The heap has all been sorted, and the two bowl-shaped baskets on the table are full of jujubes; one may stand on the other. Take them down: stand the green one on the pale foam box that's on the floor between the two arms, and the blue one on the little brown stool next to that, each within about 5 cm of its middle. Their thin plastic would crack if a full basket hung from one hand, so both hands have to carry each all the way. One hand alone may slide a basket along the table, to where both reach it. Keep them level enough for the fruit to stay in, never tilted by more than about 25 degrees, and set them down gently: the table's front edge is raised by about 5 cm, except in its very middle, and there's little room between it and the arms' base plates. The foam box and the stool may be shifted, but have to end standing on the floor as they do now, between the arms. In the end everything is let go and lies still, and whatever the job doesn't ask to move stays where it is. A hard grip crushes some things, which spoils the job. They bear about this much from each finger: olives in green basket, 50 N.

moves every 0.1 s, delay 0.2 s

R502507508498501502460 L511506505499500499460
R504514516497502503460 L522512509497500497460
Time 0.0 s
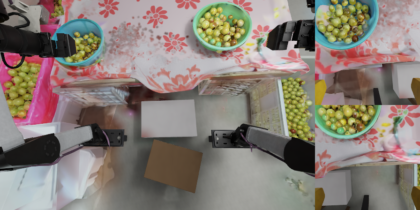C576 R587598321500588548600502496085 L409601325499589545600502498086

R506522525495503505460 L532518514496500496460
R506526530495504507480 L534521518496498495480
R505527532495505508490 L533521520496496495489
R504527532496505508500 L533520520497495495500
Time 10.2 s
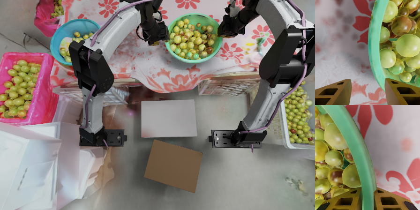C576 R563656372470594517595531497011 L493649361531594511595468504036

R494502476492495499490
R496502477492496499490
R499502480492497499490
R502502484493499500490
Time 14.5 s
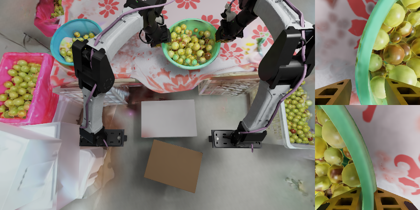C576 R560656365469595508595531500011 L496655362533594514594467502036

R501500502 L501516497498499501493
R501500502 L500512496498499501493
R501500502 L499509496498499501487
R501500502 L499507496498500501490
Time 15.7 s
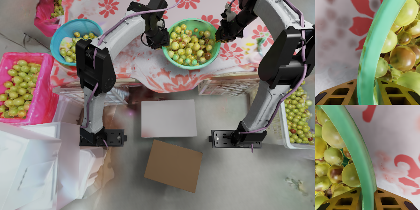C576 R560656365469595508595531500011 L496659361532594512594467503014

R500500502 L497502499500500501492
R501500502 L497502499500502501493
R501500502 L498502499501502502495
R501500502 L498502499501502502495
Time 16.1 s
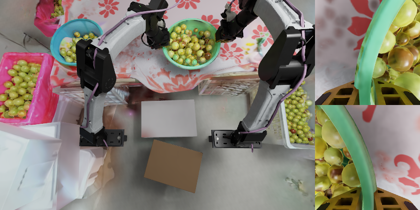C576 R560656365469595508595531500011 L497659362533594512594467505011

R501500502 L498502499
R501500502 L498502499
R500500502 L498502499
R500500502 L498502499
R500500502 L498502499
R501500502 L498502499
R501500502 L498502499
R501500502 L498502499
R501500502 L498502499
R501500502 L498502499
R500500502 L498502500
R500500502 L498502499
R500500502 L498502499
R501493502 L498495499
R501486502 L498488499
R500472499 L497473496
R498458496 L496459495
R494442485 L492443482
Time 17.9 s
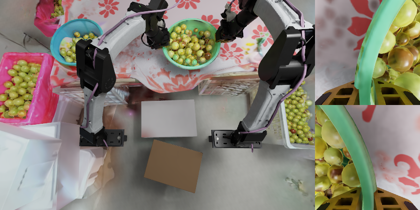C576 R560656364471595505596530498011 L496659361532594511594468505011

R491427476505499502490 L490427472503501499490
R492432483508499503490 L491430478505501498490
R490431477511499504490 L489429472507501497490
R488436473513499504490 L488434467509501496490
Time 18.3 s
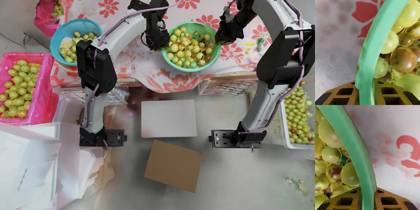C576 R558651357473596497596527496011 L495655355528596505596471506011

R485444466513499504490 L485442459508500496490
R488451479513499505490 L488448471508500496490
R489456482515499505490 L490453474509500496490
R489461482515498505490 L490458473509499496490
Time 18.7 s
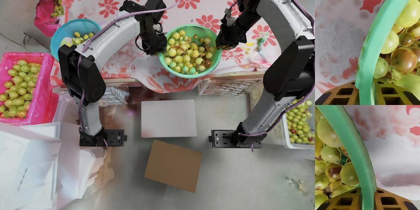C576 R555644344474596495596526495011 L491648343529596504596471505011

R486464474515498505490 L487461464508499496490
R488462483514498505490 L489458472508499496490
R488462484515498505490 L489459472509499496490
R489466482516498505490 L490462471509498496490
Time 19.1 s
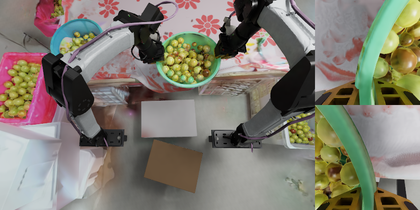C576 R552642332474597496597526494011 L488646332529596505596471504011

R487471473514498505490 L488466463508498497490
R490470482513498506490 L491465471507498496490
R490470484514497505490 L491466471507498496490
R490474482514497505490 L490469470508498496490
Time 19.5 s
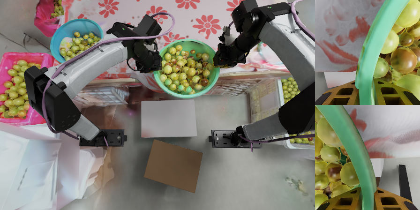C576 R550641322474597497597526494011 L486646321529596506596471503011

R488477474513497505490 L489472462507498496490
R491475482512498505490 L492471470505498496490
R491478484512498505490 L493474471505498496490
R491484482512497505490 L492480470506498496490
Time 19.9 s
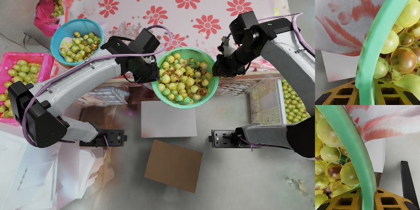C576 R547641311474597498596526495011 L484645310529596508596471503011

R489488474512497505490 L490485461505497496490
R491485483511497505490 L492481469504498496490
R491488486511497505490 L492484473504498496490
R491494487511497505490 L492490473505498496490
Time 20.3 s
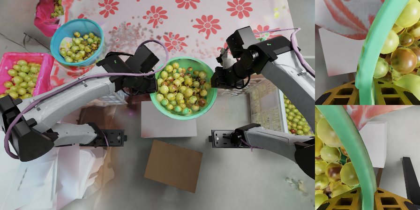C576 R546643300474596499596526496011 L482647300529595509596471503011

R488501479510497504490 L489497465504497496490
R491495486509497504490 L492492472502497496490
R491497489509498504490 L493495475502498496490
R491502490510497504490 L493499476503498496490
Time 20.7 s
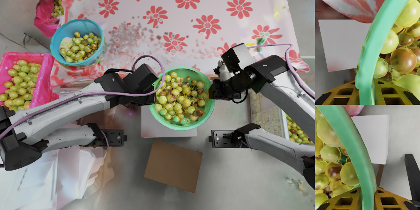C576 R544648291473596500596527497011 L480652290529595511596471504011

R489509483510497504490 L490506469503497496490
R492501490508498504490 L492499475501497497490
R493500493508498504490 L493499479500497497490
R493500497509498503490 L494500483501497497490
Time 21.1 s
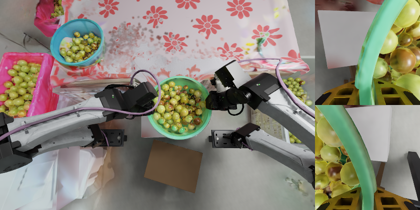C576 R541655283472596501596528499011 L478658282529595513595470504011

R492503495509498503490 L493503480500498497490
R493501495507498503490 L493501480499498497490
R494498499507498503490 L494498484499498498490
R495496502507498503490 L495496487499498498490
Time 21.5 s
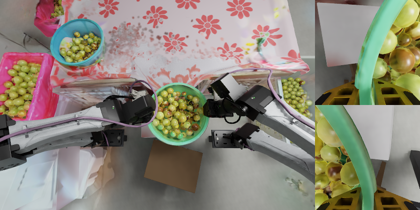C576 R540660279472596502596528500011 L477663277530594515595469504011

R496495502507498502490 L496495488498498498490
R496494502507498502490 L496495489498498498490
R496493503506498502490 L496495489498498498490
R496494503506498502490 L496495489497498498490
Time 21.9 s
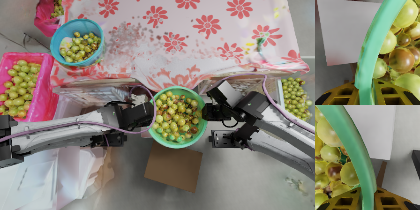C576 R539662277471596503596529500011 L476665275530594516595469504011

R496494503506498502490 L496495489497498498490
R497492503506498502490 L496493490497498498490
R498490505506498502490 L498491491497498498490
R498488506506498502490 L498489493497498499490
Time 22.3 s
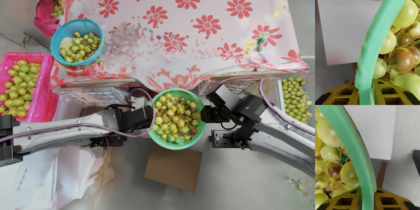C576 R539664276471596503596529501011 L475667273530594517595469504011

R498488507506498502490 L498489493497499499490
R498488507505498502490 L498489493496499499490
R498488507505498502490 L498489493496499499490
R498488507505498502490 L498490493496499499490
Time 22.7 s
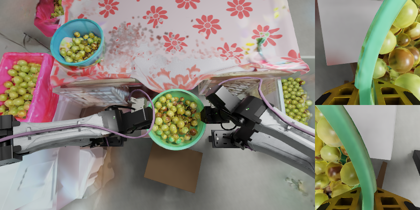C576 R539664276471596504596529501011 L475667273530594518595468504011

R498490506505498501490 L498493493496499500490
R499490506504498501490 L498494493496499500490
R498490506504498501490 L498494494496500500490
R498490506504498501490 L498494494496500501490
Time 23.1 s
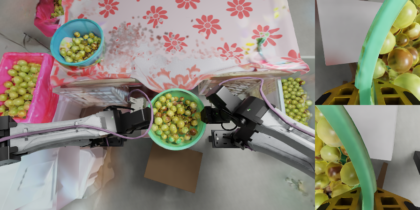C576 R539664276470595504595530501011 L475666273531593518594467505011

R498491507504498501490 L498495494496500501490
R498491506504498501490 L498495494496500501490
R498491506504498501490 L498494494496500501490
R498491506504498501490 L498495494496500501490
R498491506504498501490 L498495494496500500490
R498492506504498500490 L498496495496500500490
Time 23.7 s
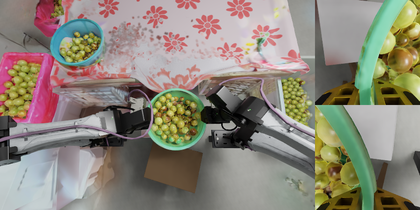C576 R539664276470595504595530502011 L475666273531593518594467505011

R499492506504499500490 L498496495496500500490
R499492506504499500490 L498497495496500501490
R499493506504499500490 L498497495496500501490
R499493506504499500490 L498497495496500501490
R499493506504499500490 L498497495496500501490
R499493506504499500490 L498497495496500501490
R498493506504499500490 L498497495496500501490
R499493506504499500490 L498497495496500501490
R499493506504499500490 L498497495496500501490
R498501503504499500490 L497505496496500501490
R496510500503499500490 L496515497496500500490
R495525499503499500490 L495530496496500500490
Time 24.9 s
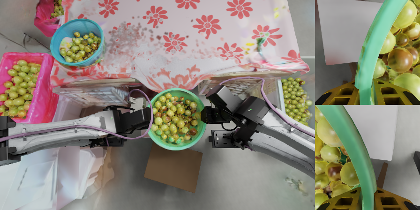C576 R539663276470595505595530502011 L475665273531593518594467505011

R495540498 L494543494497500500490
R495537500 L495540494497500501490
R494535503 L495538497
R495534506503499501490 L494537501
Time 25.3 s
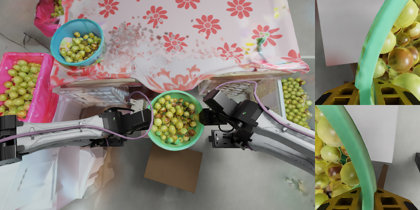C576 R537672274470595505595530502011 L474674272531594516594468505011

R493539511503499501490 L492542507
R492541516503499501490 L492543512
R491540523503499501490 L491542519
R491538528504499502490 L491540524
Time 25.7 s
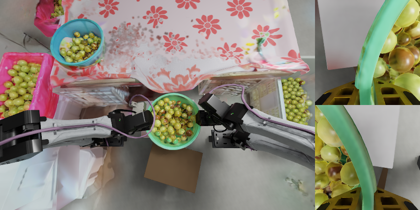C576 R535684277471596505596529502011 L472687274530594515595469506011

R492536529503499503490 L491538526
R493536524503499503490 L492537520
R494533518503498503490 L494535514
R495529512503498503490 L495531508501500497490
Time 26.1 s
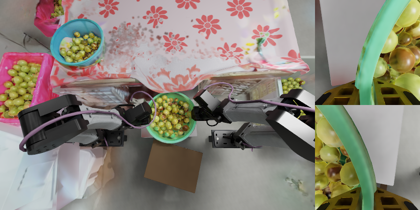C576 R533695284472596505596528502011 L470697281529595514595470506011

R497522509503498503490 L495524506501500497490
R497518507503498503490 L495519504
R498515504502498503490 L495516502
R499514501502499502490 L496514500
